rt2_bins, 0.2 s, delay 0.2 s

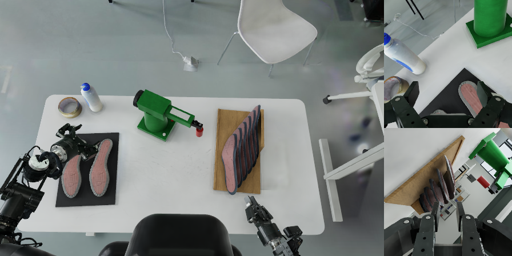R 255 -266 86, 88 39 -26, -11 71 70, 27. L 471 346 159, 70 -30 -65, -59 -75 -29, 87. Camera 67 -31 1179, 40 -1 -92, 2 -100 2

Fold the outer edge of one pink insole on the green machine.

0 127 133 123 117 125 127 180 117 124 128 124 141 130 0
